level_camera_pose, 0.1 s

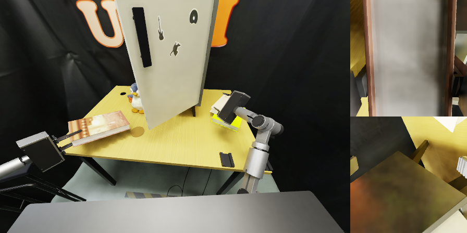R 270 405 582, -12 34 93, -48 80 -36, 91. L -485 454 362, 54 20 82, 14 -98 15, 41. Base. Head -2 42. Camera 577, -1 67 74, 100 1 0
R567601395488534593452580464091 L379613340554520582514402515041 B500500500 E500500

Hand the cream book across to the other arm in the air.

R568602398493536593450579465092 L378614342549520585513402516000
